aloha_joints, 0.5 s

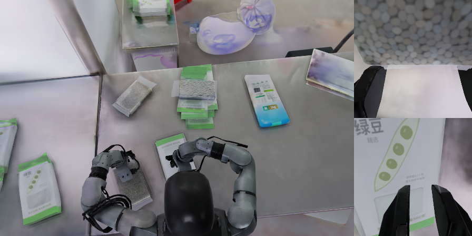R joints -92 -31 72 9 -18 -35 65, 245 46 75, -1 29 -96, -19 94 29, 19. L joints -65 78 -62 20 46 -52 -39, 294 263 19, 24 -2 -97, -30 95 -9, 65. Camera -17 29 1001, 46 0 -89, -5 -100 -2
[-1.143, 1.356, -1.074, 0.350, 0.809, -0.910, -0.673, 0.79, -1.606, -0.543, 1.252, 0.165, -0.322, -0.610, 1.137, 0.24]

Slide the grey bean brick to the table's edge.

[-1.137, 1.379, -1.087, 0.269, 0.833, -0.974, -0.649, 0.81, -1.582, -0.672, 1.246, 0.060, -0.296, -0.611, 1.170, 0.24]
